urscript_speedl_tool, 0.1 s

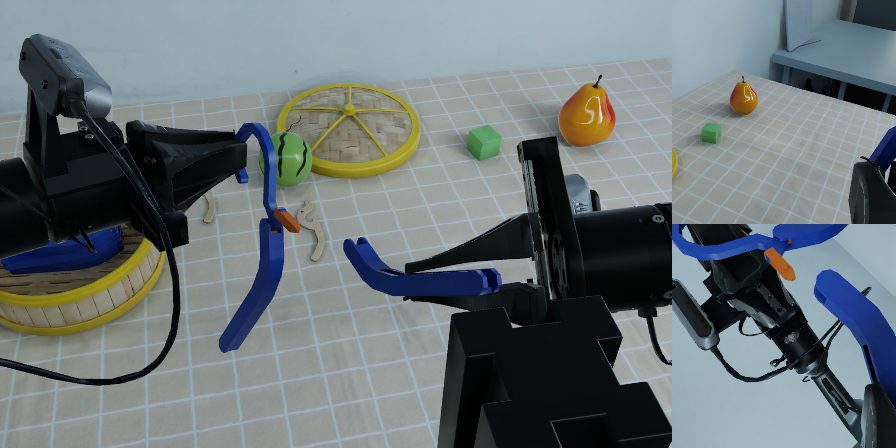R 53 303 255, -99 16 -2, 12 67 -73, 11. L -80 309 381, 82 15 55, 57 -9 -82, 8. Camera 647, 0 71 71, 100 0 0

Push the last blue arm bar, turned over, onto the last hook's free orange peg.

speedl(in_tool([-0.030, 0.006, 0.013, -0.05, -0.12, 0.08]), a=5) # right
rq_move(255) # right
speedl(in_tool([0.001, 0.038, 0.011, -0.11, -0.01, 0.02]), a=5) # left
rq_move(255) # left
